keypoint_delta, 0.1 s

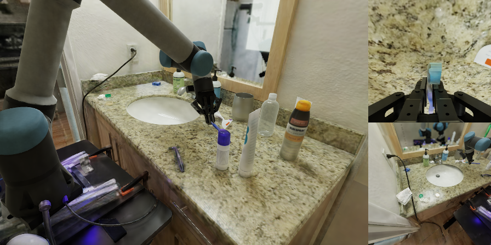R 104 327 684, 19 84 -50, 94 0 35, 7. Camera 379, 1 45 89, 100 -1 0

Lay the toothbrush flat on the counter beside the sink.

R500515500506499502494499498
